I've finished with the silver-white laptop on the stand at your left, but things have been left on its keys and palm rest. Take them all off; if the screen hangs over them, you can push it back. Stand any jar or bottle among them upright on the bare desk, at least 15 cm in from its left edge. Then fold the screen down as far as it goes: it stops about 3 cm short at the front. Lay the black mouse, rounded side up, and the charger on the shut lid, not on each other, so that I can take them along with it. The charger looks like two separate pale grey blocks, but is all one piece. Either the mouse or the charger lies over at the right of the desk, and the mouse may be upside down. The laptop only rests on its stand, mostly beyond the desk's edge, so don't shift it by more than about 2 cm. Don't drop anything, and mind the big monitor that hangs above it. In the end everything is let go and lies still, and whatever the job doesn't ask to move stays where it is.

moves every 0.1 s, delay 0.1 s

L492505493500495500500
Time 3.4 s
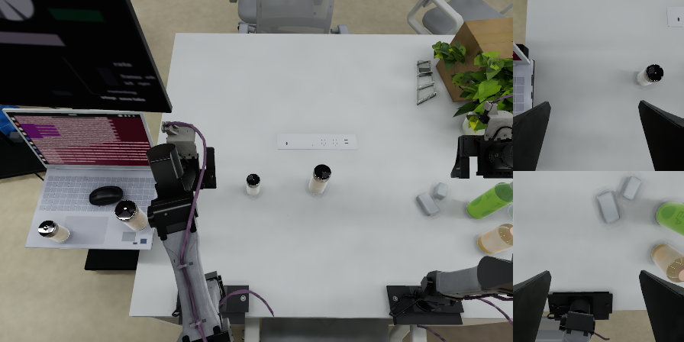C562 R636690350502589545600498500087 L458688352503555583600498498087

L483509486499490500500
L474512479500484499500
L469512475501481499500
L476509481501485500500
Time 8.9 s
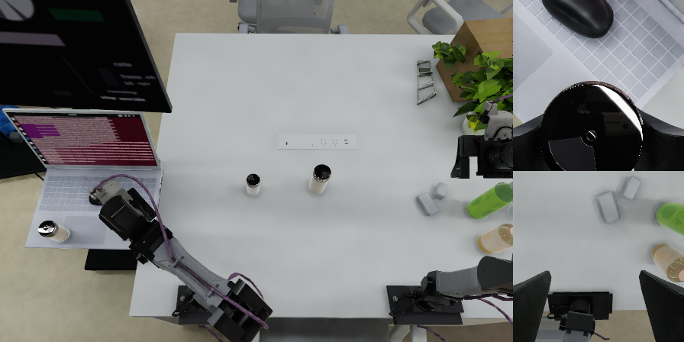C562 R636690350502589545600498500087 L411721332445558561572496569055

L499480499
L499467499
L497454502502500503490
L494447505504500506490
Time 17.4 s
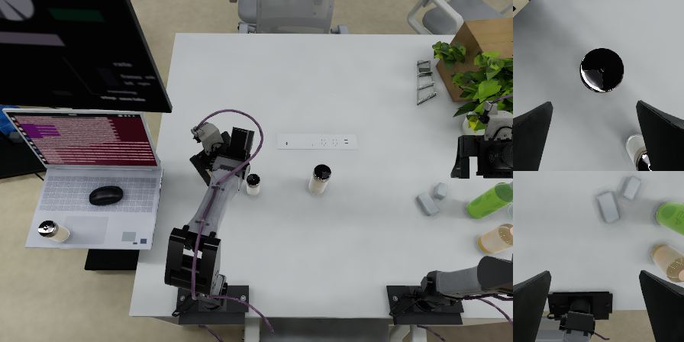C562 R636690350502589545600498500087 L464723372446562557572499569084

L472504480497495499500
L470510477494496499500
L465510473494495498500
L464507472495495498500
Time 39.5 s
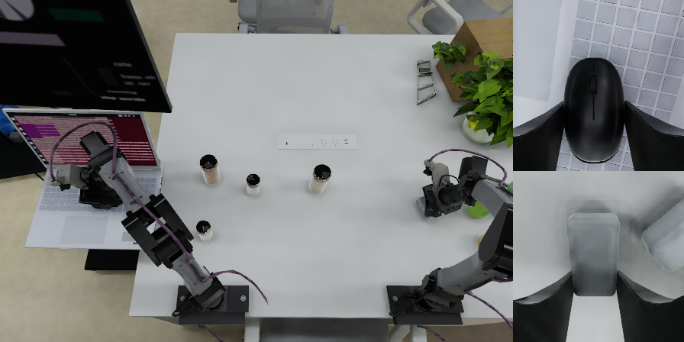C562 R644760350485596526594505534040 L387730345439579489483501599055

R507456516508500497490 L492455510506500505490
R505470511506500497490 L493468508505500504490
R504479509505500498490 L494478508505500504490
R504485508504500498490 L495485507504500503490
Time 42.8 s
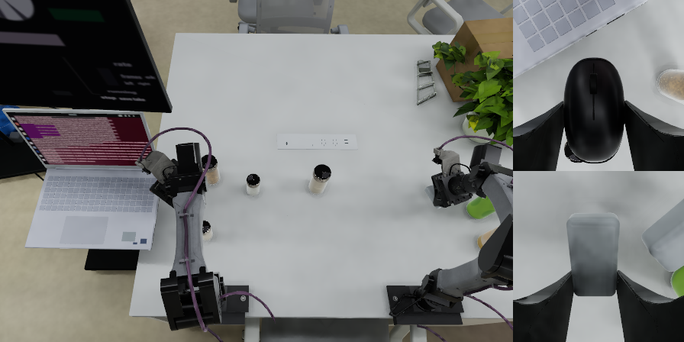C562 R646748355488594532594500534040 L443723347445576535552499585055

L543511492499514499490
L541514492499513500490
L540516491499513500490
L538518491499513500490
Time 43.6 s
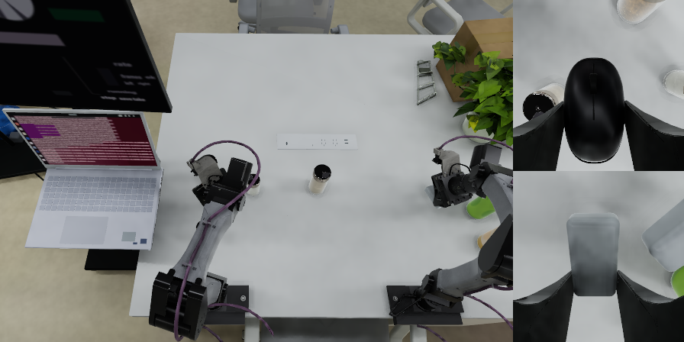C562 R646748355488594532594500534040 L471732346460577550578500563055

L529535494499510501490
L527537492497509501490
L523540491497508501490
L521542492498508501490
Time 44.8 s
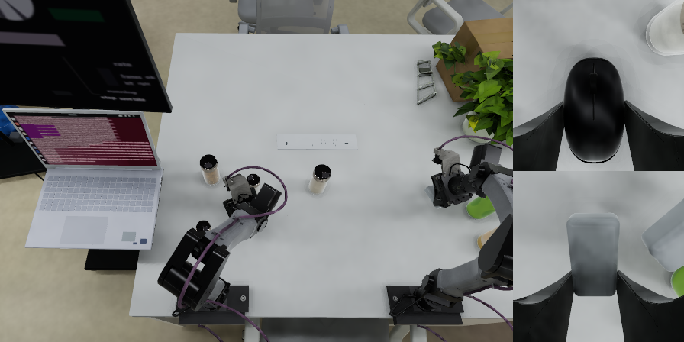C562 R646748355488594532594500534040 L488759346470577556588500547055

L496515491
L496513491499501501524
L496510491498501502524
L497508492498501502521
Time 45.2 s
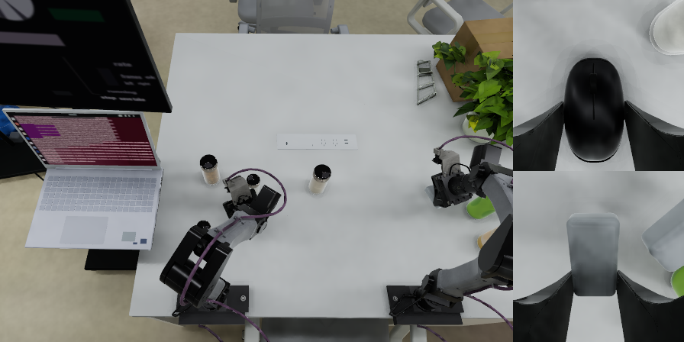C562 R646748355488594532594500534040 L488761346471577557588499547067

L497508492
L498507492
L498506492
L498506493
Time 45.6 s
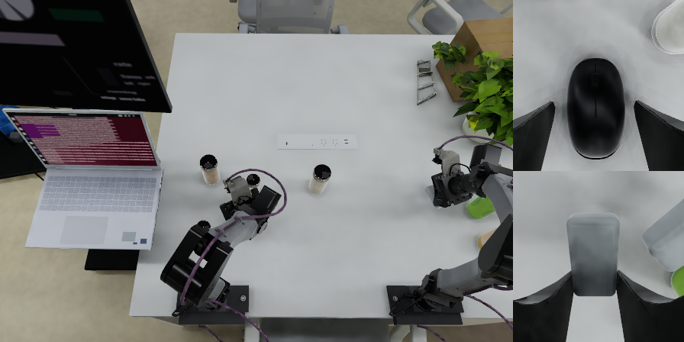C562 R646748355488594532594500534040 L488762346470577556588500547078

L499495493
L502484492
L505474492
L509465498504499497500
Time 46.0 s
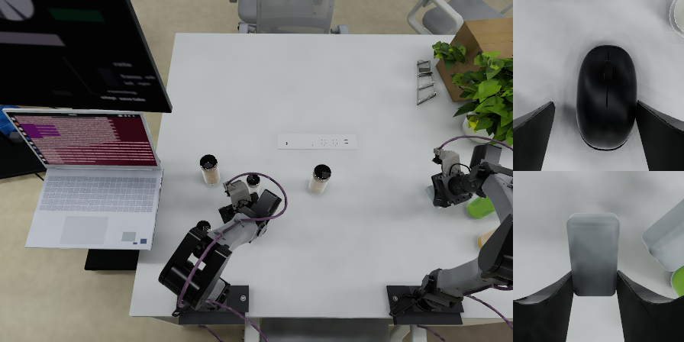C562 R646748355488594532594500534040 L486762341468579553589506545078

L512462504506499495500
L512464505506499495500
L510474505505499496500
L508483507505499497500
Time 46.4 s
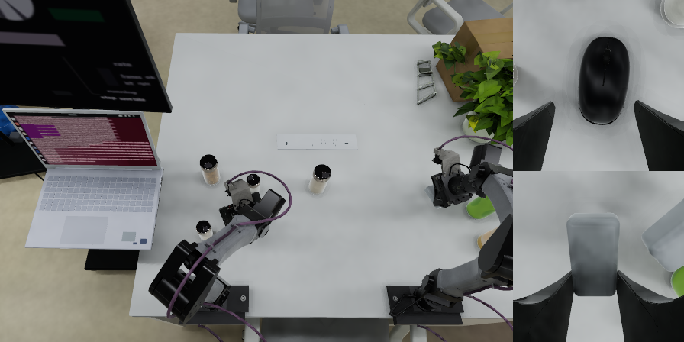C562 R646748355488594532594500534040 L488754339469579553589505545078

L505488507504499497500
L504489506503499498500
L504489506503499497500
L504489506503499497500
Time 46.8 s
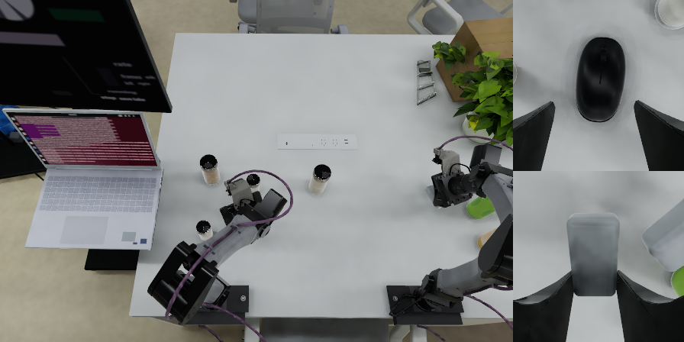C562 R646748355488594532594500534040 L488753339469578554589504546078

L504491505503499498500
L502494503
L501497501
hold
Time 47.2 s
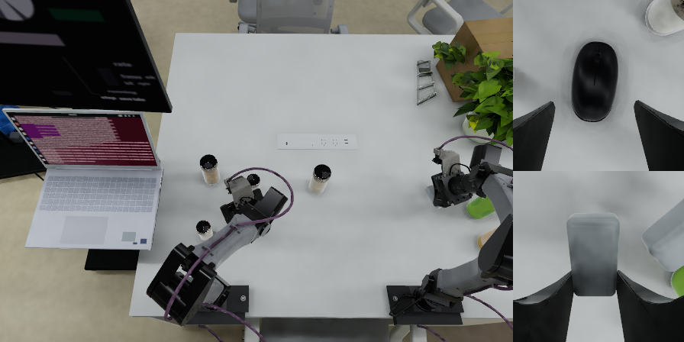C562 R646748355488594532594500534040 L489750340470577556588501547078

hold
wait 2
R486500494 L493491509502502505500
R473500488 L485482517503503510500
R474502486 L485483516503503510500
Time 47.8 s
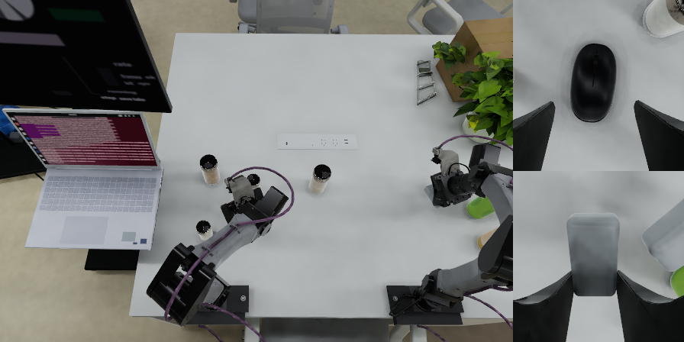C562 R644746355488594533593499536040 L489749342469576557589501546078

R473508480497503502490 L480481517503503513500
R470512477496504501490 L476480518503504515500
R464512475496504501490 L474476523504504516500
R463510476497504501490 L474475524504505517500
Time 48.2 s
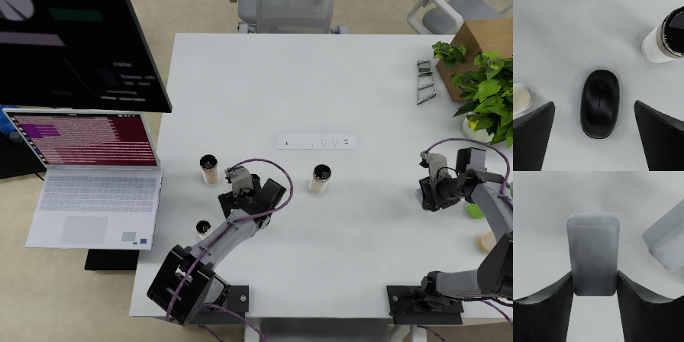C562 R633745350487593533592499538040 L484742347463570561589509544078

R464510476497505501490 L475474523504505517500
R465511476497506501490 L475475521503505517500
R465511476497507501490 L474474521502504518500
R465511476496507500490 L473474522502504518500
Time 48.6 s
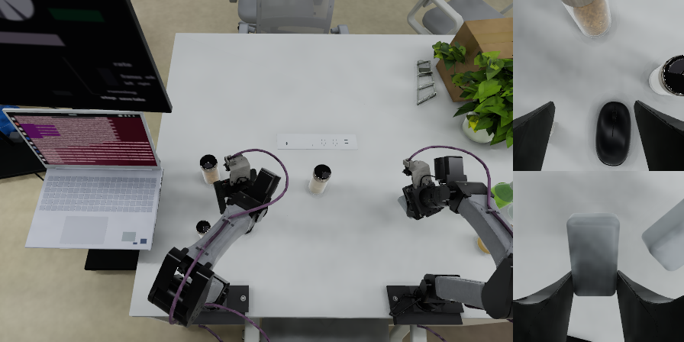C562 R619745344486593534591499540040 L478735355456560567589518542078

R470511478496508500490 L475476520501503517500
R470511479496508500490 L474477520500503519500
R470512479496508499490 L474475522499502519500
R474512481496508499490 L476479519498501518500
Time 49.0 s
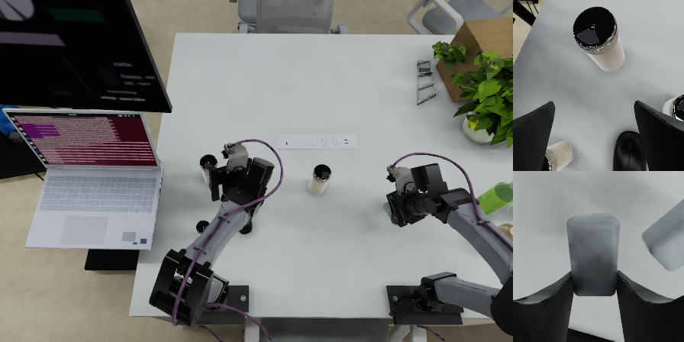C562 R606745339484593533591501541040 L472726362450549571587528541078

R474512483496508498490 L475480519496500518460
R472512485497509498490 L474480520496500519460
R473512487497508498490 L475481520496499518460
R471512492497509498490 L475481520495498518461
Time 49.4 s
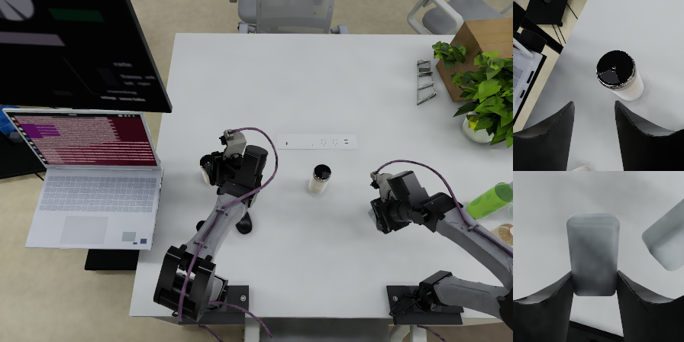C562 R596745334484593532591501541040 L467718368444541572582538542039

R468510496498508498490 L475481521494497519470
R464506500500508498490 L474480521494497518493
R462503504501508499490 L473479521493495519500
R460503506501508499490 L473478521492494519500
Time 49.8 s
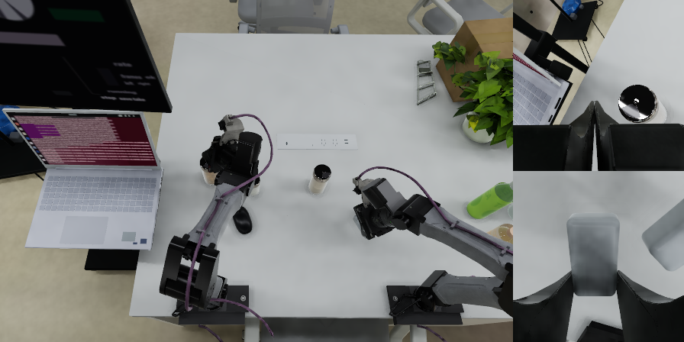C562 R583747330486595529591501541040 L459709377435530570573551545000

R461504507501507499490 L473479522491493518500
R461505509501507499490 L473481520491493518500
R461506511501507499490 L474481520492492517500
R461506511501506499490 L475482519490492517500
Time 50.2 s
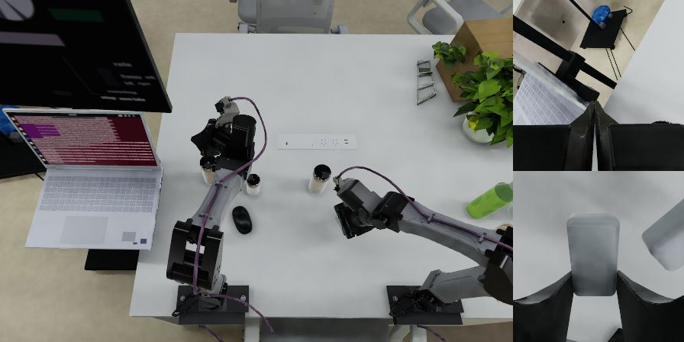C562 R568747330486594530592501539040 L453700384426521564560563549000

R461507512501506498490 L476484518490492516500
R461507513501505498490 L477485517490492515500
R464508513501505498490 L478487516490493514500
R465508512501505497490 L478488516490493514500
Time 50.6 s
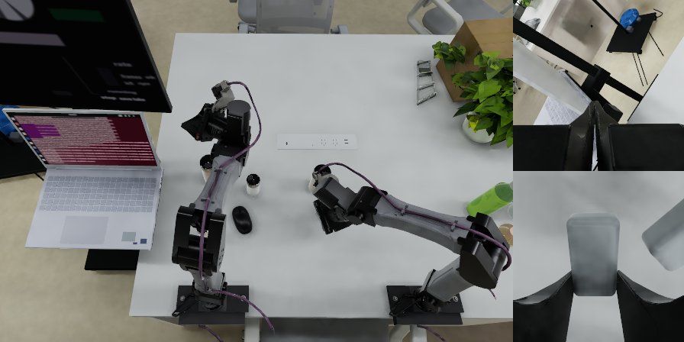C562 R553746333485594530592502538040 L447693390419512557547572552000

R464509512501505497490 L478489516490493513500
R468510512501504497490 L480492514489493512500
R469514512501504497490 L473493511490491511500
R468517512500504497490 L465493509490489510500
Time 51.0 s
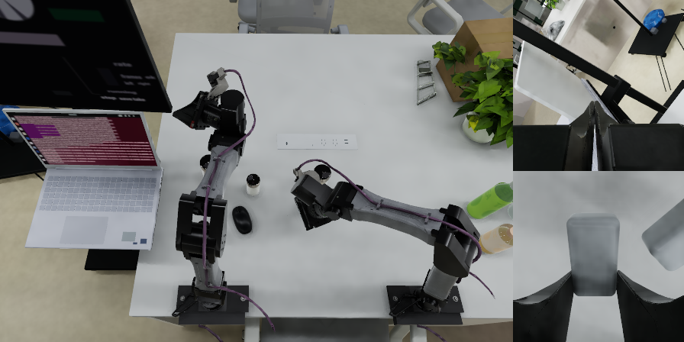C562 R540746336485594531593503538040 L441687395414504550534577553000

R474518510500504497490 L468497507490491508500
R484528507500504496490 L464502503491490505500
R491536506501504496490 L461504500493489503500
R495533506501503496490 L467505501495491502500
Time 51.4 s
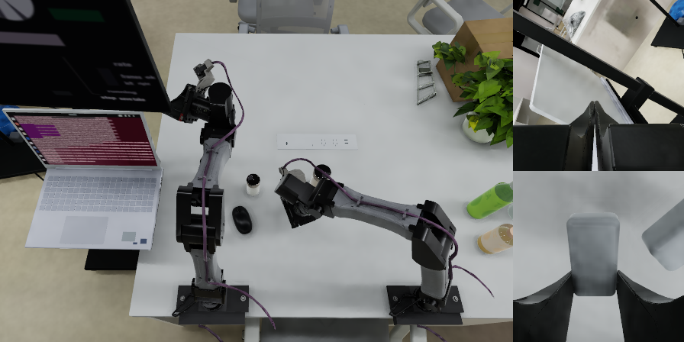C562 R531749338485594530593503537040 L433684396409501541524581553000

R500530504501503496490 L470506498496492502500
R503528503501503497490 L472507497496493501500
R505527503501503497490 L477506493496495501500
R510531499499503494490 L481505490496496501500
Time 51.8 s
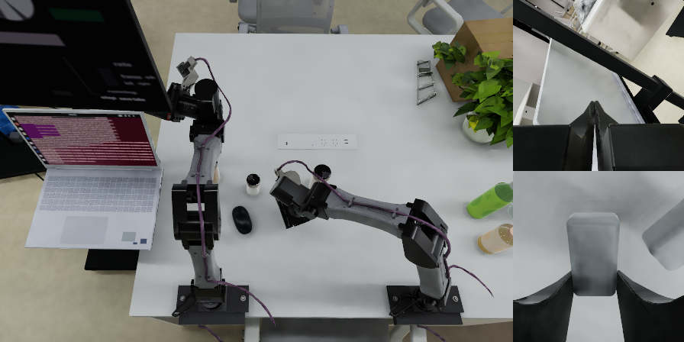C562 R527754340483593532593505537040 L423683393405500530517582555000

R512532498499502493490 L490505487496499501500
R511532499499502493490 L493504484496500501500
R512528499499502493524 L493501478
R512525499499502494524 L493497476
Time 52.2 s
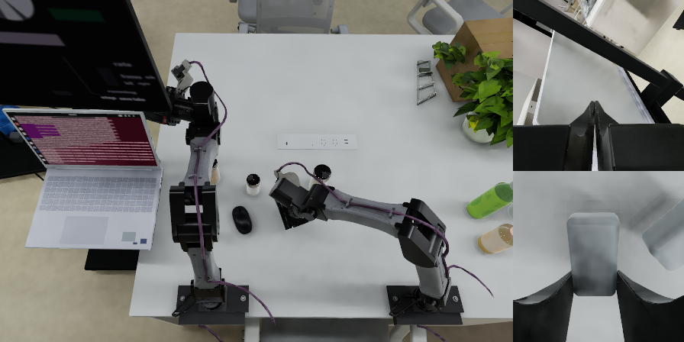C562 R527756340483593532593504536040 L421684391404500527515583553000

R512523499499502494522 L493496467
R513523498499502494500 L493496457
R513523498499502494500 L492496461
R513523498499502494500 L491498459500496500500
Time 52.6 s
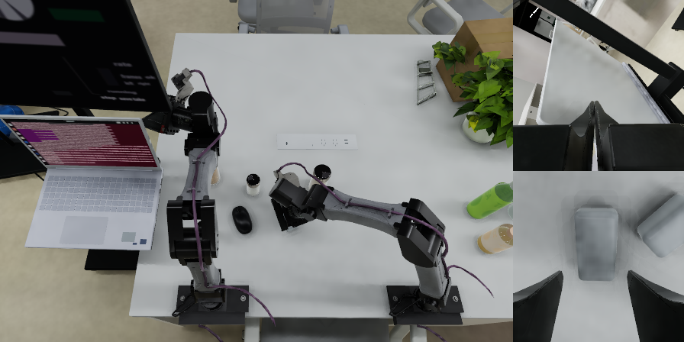C562 R527758340483593532593504536063 L421682382405500531517584552000

R510519499499502495500 L491501455499496500500
R506513499499502496500 L491503459499496500500
R504493498 L490506458500497497500
R503475496 L489511455501498495500
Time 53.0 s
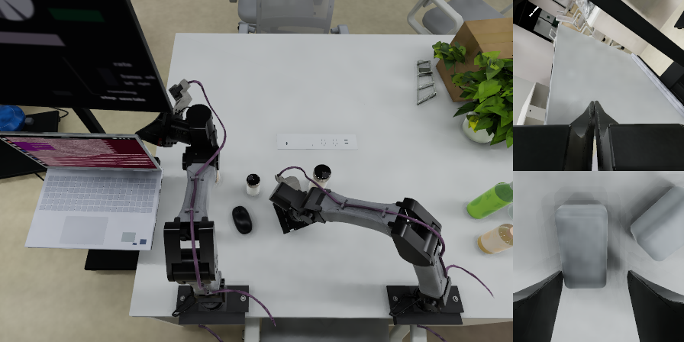C562 R530763339489594531594499535063 L421680372405501531518584552000

R507460496501502501524 L489513455505498492500
R505447499504504505524 L489514459508499491500
R499449502506503507514 L491513475508499493500
R508455504507506508500 L492517479508500492500
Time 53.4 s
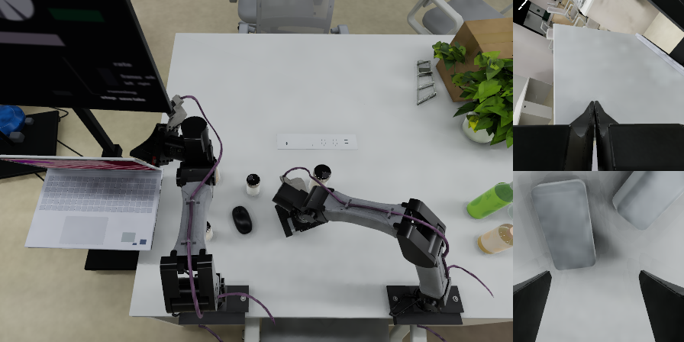C562 R536758336495596529594495533087 L420681358405507531523581553000

R522466503507509506500 L493522478505502491500
R533472502506511503500 L493524476506502490500
R537474504506513503500 L492525475508503489500
R541477507506515503500 L493529475508503487500
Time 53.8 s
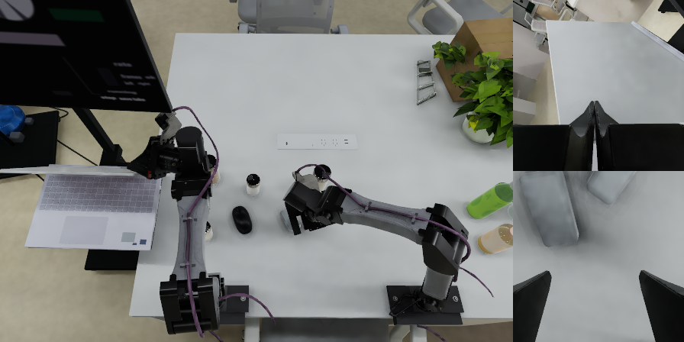C562 R542750335495594534596496526087 L419684350406513532530576557000

R542479506506515503500 L493531476507504487500
R542479505507515503500 L494533479508504487500
R543479505507515503500 L495536481507505486500
R541480505507514502500 L496538483505506486500
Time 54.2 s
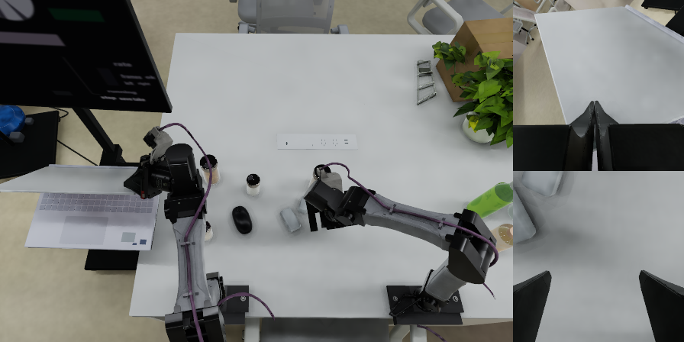C562 R556746336500592539599495512087 L417689340408520535539567563000

R542480505507514502500 L496540486505507486500
R544482504506514501500 L497541489505507486500
R545483503506514501500 L497541490504507486500
R545483503506514501500 L498542493503508486500
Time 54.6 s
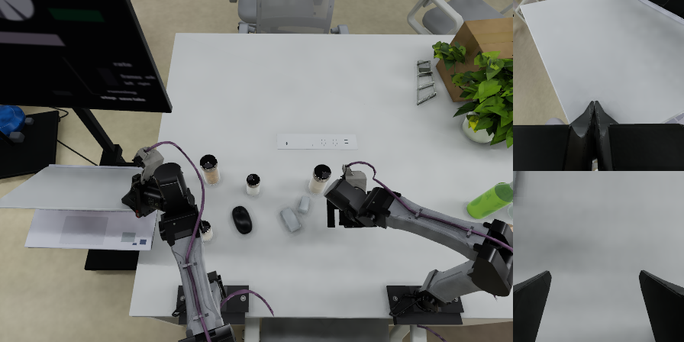C562 R568743337504590543600495500087 L415695333411526538546558567000

R545483502506514501500 L499542494503508486500
R544484502506514501500 L500542496502509486500
R544484502506514501500 L500543497502509486500
R545485501506514500500 L500544499503509487500
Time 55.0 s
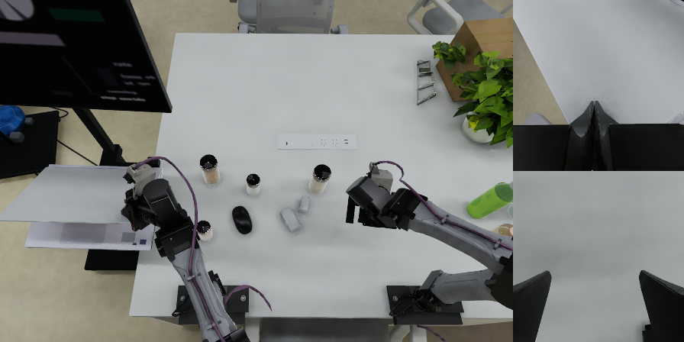C562 R583739337511587547599496483087 L412704327416534542554547570000

R544486501505513500500 L500544500503509487500
R545485501505513500500 L500544502503509488500
R546485500505513500500 L500544503504509488500
R544486499505512499500 L501544503503509488500
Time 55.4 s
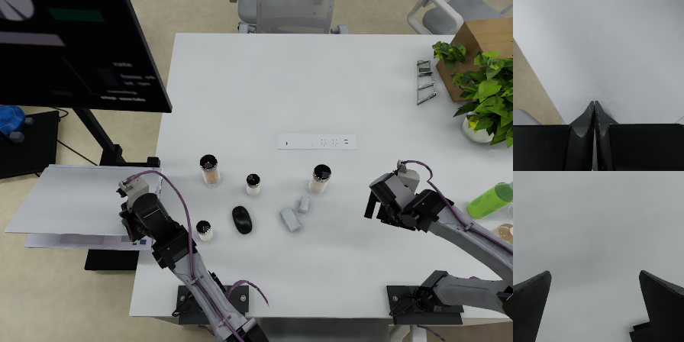C562 R597735338519585549595498467087 L410713324420539545559539571000

R539478498504509499500 L503539503503509489500
R536471497503508498500 L504533505503508490500
R530467499504506499500 L505528505503507491500
R517458505506503500500 L504528504503507491500
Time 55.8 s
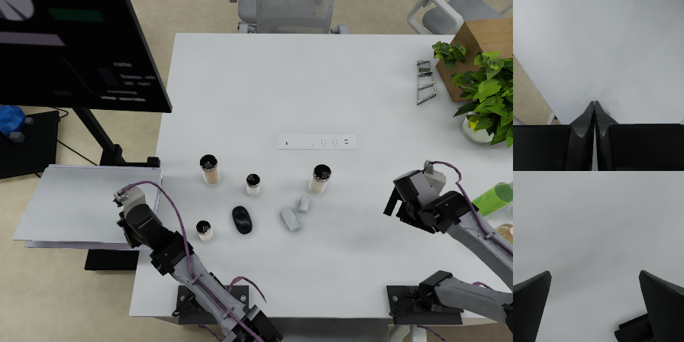C562 R609732337526585547590497456087 L409721323424543548563533570000

R510454505506501500500 L503530503503507491500
R505464505505500501500 L504527503502506492500
R504477505504500501500 L506524504501506493500
R503487502 L506519504500505495500
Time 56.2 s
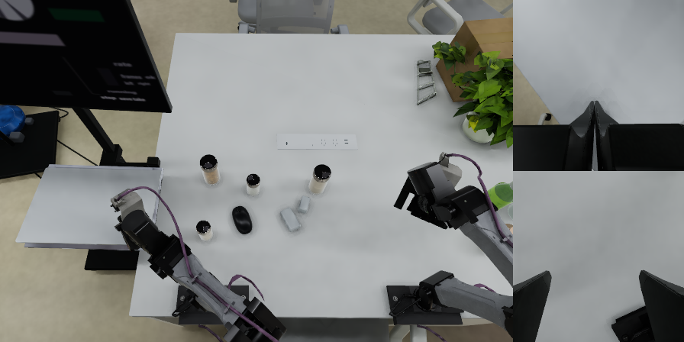C562 R613721338527583549588499453087 L408724322427545552566527570000

R502489501 L505517503500504495500
R502489501 L505507502500503495500
R502489502 L505496502500503496500
R502491502 L504487502499503496500
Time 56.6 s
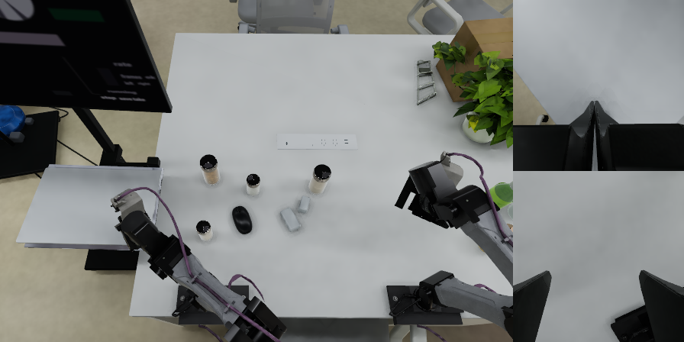C562 R613720338527583549588499453087 L409725323429545553568526569000

R501494500 L502480503500502498500
R500497499 L499475505
R500498499 L499476505502502501500
L499482504
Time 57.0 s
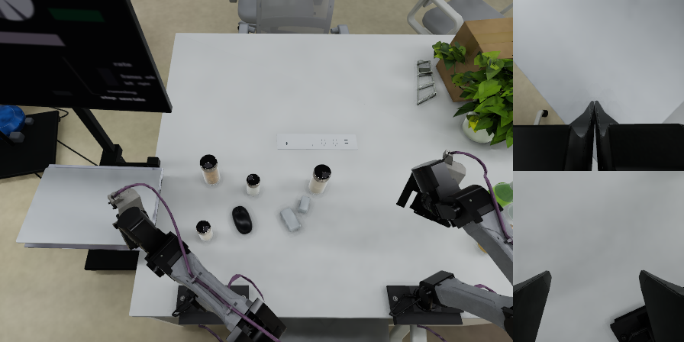C562 R613719338527582550588499453087 L410721322430548553569525568000

L499486503
L499487504
L500487504
L499486504
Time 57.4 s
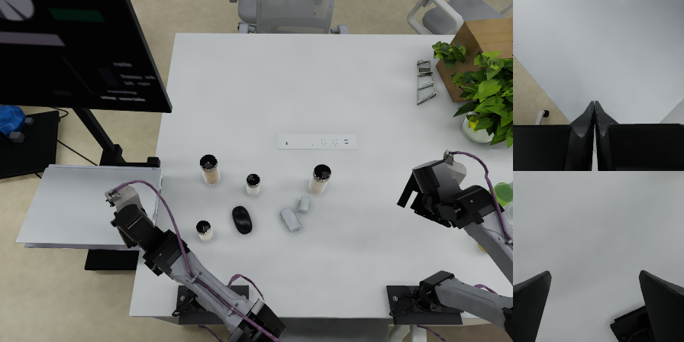C562 R614718338527582550588500453087 L410717322430548553569525568000

L499486504
L499488504
L500491504
L500494503
